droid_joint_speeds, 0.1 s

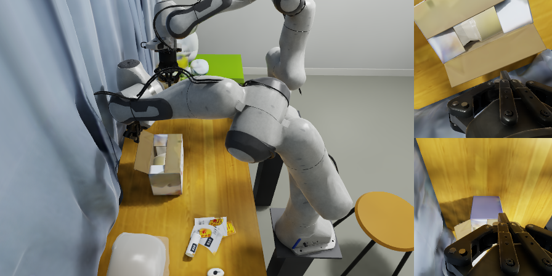R joints 16 -4 -16 -124 22 118 -105, 511 -228 294, -3 34 -94, -100 -7 0, 1. L joints 20 29 -51 -99 29 120 -21, 616 51 241, 10 2 -100, 35 94 6, 0. Camera 319 837 1084, 2 -69 -72, -100 -3 0

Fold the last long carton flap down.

[0.00, 0.00, 0.00, 0.00, 0.00, 0.00, 0.00, 1.00, -0.06, 0.26, 0.10, -0.01, 0.15, 0.23, -0.03, 1.00]
